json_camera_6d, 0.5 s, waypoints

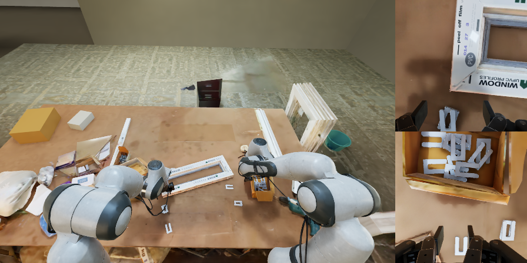R 309 302 1157, -3 72 69, 2 70 -72, 38. L -212 401 1111, -2 68 73, 92 -28 29, 80. Camera 1151, 2 -69 -73
{"right": {"position": [0.309, 0.302, 1.157], "rotation": [0.999, 0.004, 0.035, 0.023, 0.695, -0.718], "gripper": 0.038}, "left": {"position": [-0.212, 0.401, 1.111], "rotation": [-0.400, -0.674, 0.621, 0.916, -0.281, 0.286], "gripper": 0.080}}

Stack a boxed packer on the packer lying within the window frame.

{"right": {"position": [0.435, 0.305, 1.152], "rotation": [0.999, -0.002, 0.041, 0.029, 0.726, -0.687], "gripper": 0.038}, "left": {"position": [-0.228, 0.335, 1.185], "rotation": [-0.340, -0.685, 0.644, 0.940, -0.233, 0.248], "gripper": 0.080}}
